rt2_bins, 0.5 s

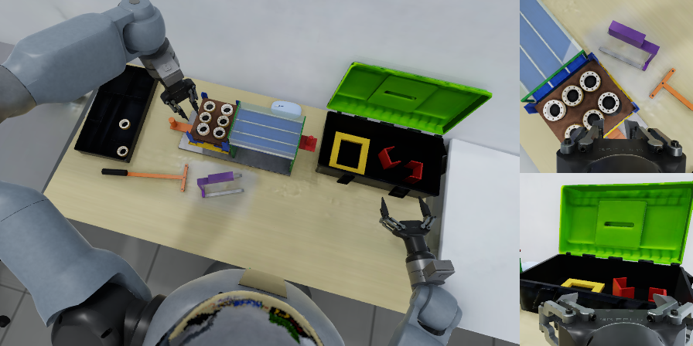R 419 -331 117, 93 27 -26, 28 -96 0, 103. L 481 304 187, -9 -17 -98, -75 66 -4, 29. Camera 124 8 948, 30 8 -95, 25 -97 0

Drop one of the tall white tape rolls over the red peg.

0 128 128 128 128 128 128 0 126 117 133 133 130 119 183
